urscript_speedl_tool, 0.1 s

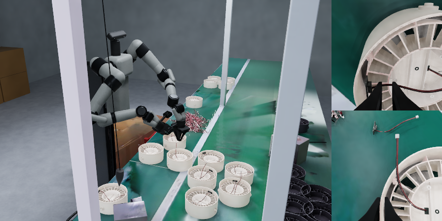R 11 779 1723, 50 71 49, 68 2 -73, 5. L 81 782 1641, -5 100 7, -63 -8 77, 10. Camera 845, 0 34 94, 100 0 0

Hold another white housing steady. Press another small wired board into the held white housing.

speedl(in_tool([0.000, 0.000, 0.000, 0.00, 0.00, 0.00]), a=5) # right
rq_move(255) # right
speedl(in_tool([0.003, -0.036, -0.003, 0.00, 0.00, 0.00]), a=5) # left
rq_move(225) # left
